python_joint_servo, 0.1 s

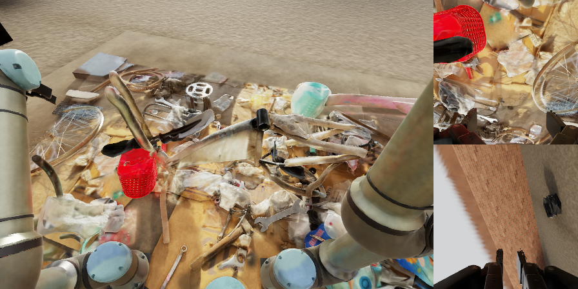R joints -78 -91 -9 -91 -11 -61, 123 -677 1094, 3 -100 3, 31 -2 -95, 20. L joints 110 -107 81 -90 -99 17, 378 529 564, 46 0 -89, -1 100 0, 88. Camera -121 -48 960, 65 2 -76, 4 -100 1
right.servo_j([-1.365, -1.584, -0.161, -1.584, -0.188, -1.057])
right.gripper.move(0.020)
left.servo_j([1.912, -1.874, 1.406, -1.570, -1.732, 0.305])
left.gripper.move(0.088)

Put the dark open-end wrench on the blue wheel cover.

right.servo_j([-1.294, -1.600, -0.074, -1.505, -0.229, -1.072])
right.gripper.move(0.019)
